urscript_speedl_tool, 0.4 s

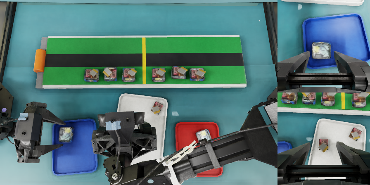R -38 623 102, -3 70 71, 100 -1 6, 54. L -222 659 72, 67 75 -1, -2 0 -100, 52. Camera 685, 0 96 28, 100 0 0

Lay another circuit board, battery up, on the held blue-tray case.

speedl(in_tool([-0.018, -0.001, 0.016, 0.01, 0.00, -0.01]), a=5) # right
rq_move(106) # right
speedl(in_tool([-0.003, 0.000, 0.001, 0.00, -0.02, -0.01]), a=5) # left
rq_move(255) # left
